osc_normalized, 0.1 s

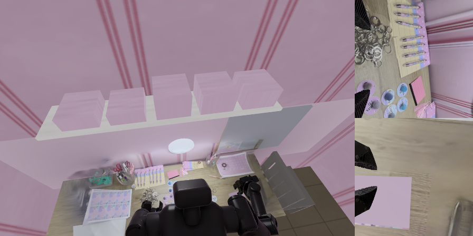R 278 -458 41, 1 1 -100, -98 -21 -1, 31. L 255 231 104, 79 -12 -60, -14 -99 1, 95. Camera -112 60 1488, 66 -4 -75, -8 -100 -1

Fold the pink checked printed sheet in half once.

[-0.036, 0.006, 0.091, 0.004, -0.036, 0.000, -0.52, 0.000, 0.000, 0.000, 0.000, 0.000, 0.000, -1.00]
